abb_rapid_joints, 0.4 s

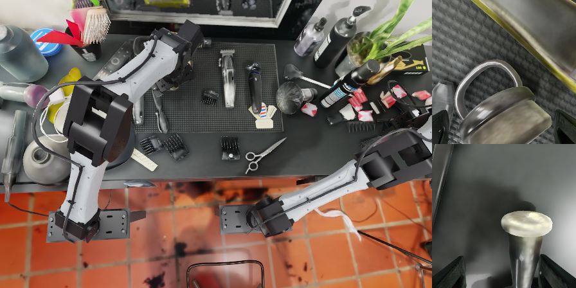R joints -63 150 134 -69 0 2, 241 -696 13, 4 -9 -99, -90 -44 0, 58. L joints -31 133 107 -61 -9 -61, 407 15 28, 13 10 -99, 50 -87 -2, 82. Camera 40 -27 814, 22 -11 -97, -3 -99 11
T_ROB_R: MoveAbsJ [-62.6,149.7,134.0,-68.8,0.4,1.6], vmax, fine, tool0;
T_ROB_R: g_MoveTo 57.9;
T_ROB_L: MoveAbsJ [-31.3,132.9,106.9,-60.6,-8.9,-60.6], vmax, fine, tool0;
T_ROB_L: g_MoveTo 82.0;

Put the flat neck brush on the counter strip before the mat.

T_ROB_R: MoveAbsJ [-63.8,150.0,135.1,-68.4,0.4,0.4], vmax, fine, tool0;
T_ROB_R: g_MoveTo 58.1;
T_ROB_L: g_MoveTo 80.8;
